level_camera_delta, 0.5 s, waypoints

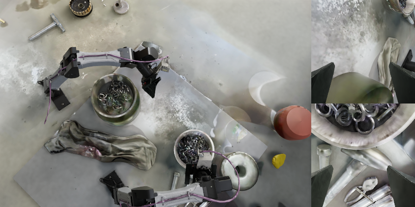R 207 1134 -87, 1 93 38, 100 1 -5, 87. L -3 1114 328, 58 57 -58, -1 -71 -71, 87. Camera 1242, 1 97 23, 100 -1 0

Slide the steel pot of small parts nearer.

R494523503500500499500 L500501500501500499500
